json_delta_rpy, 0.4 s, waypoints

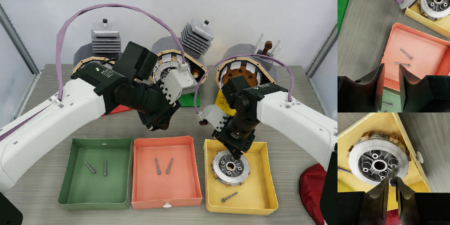R 339 -196 75, 8 13 -99, 86 -51 1, 9. L 367 14 190, 27 -59 -76, -91 -41 -1, 23. Camera 4 0 709, 60 1 -80, 2 -100 0

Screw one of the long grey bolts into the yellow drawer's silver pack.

{"right": {"position": {"x": 1.4, "y": -1.7, "z": -5.6}, "rotation": {"roll": 0.4, "pitch": 0.0, "yaw": -24.0}, "grip": 0.00}, "left": {"rotation": {"roll": 0.0, "pitch": 0.0, "yaw": -0.1}, "grip": 0.25}}
